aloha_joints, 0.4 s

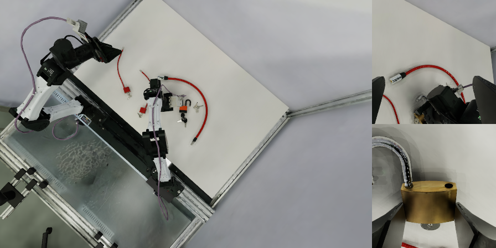R joints 47 132 104 -64 14 92, 300 8 23, 15 -19 -97, -70 -71 3, 48. L joints -1 61 76 -32 8 -38, 326 253 395, 95 -15 -28, 6 -79 61, 91. Camera 235 -235 1277, 6 5 -100, 66 -75 0
[-0.015, 1.063, 1.320, -0.561, 0.144, -0.665, 1.00, 0.827, 2.301, 1.819, -1.121, 0.239, 1.602, 0.53]

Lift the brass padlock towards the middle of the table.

[-0.015, 1.063, 1.320, -0.561, 0.144, -0.665, 1.00, 0.835, 2.301, 1.787, -1.080, 0.271, 1.612, 0.13]
